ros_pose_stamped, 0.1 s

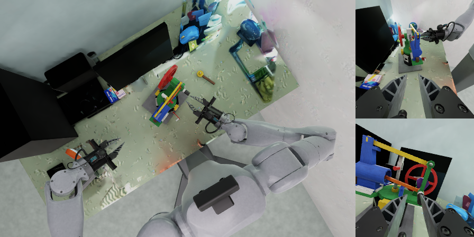R 329 -108 166, 91 42 0, 41 -88 24, 25. L 313 232 248, 17 -80 -58, -98 -21 1, 22. Camera 247 5 1154, 4 -2 -100, -50 -87 0
right_pose: {position: {x: 0.3291, y: -0.1083, z: 0.1665}, orientation: {x: -0.668, y: -0.236, z: -0.703, w: 0.067}}
right_gripper: {position: 0.0251}
left_pose: {position: {x: 0.3131, y: 0.2319, z: 0.2483}, orientation: {x: 0.691, y: -0.557, z: 0.357, w: 0.291}}
left_gripper: {position: 0.0217}

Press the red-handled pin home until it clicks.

right_pose: {position: {x: 0.3239, y: -0.0960, z: 0.1731}, orientation: {x: -0.666, y: -0.249, z: -0.698, w: 0.079}}
right_gripper: {position: 0.0239}
left_pose: {position: {x: 0.3131, y: 0.2320, z: 0.2483}, orientation: {x: 0.692, y: -0.557, z: 0.356, w: 0.291}}
left_gripper: {position: 0.0220}
